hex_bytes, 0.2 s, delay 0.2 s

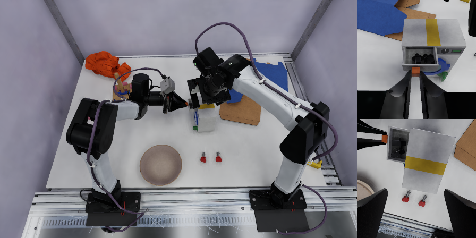R 92 670 453, -16 92 36, 96 6 28, 84. L 7 729 499, 98 15 11, 11 -1 -99, 12. Camera 855, -2 86 50, 100 2 0

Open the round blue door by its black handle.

7E180D83D7D27D6843000800800800800800800FFF
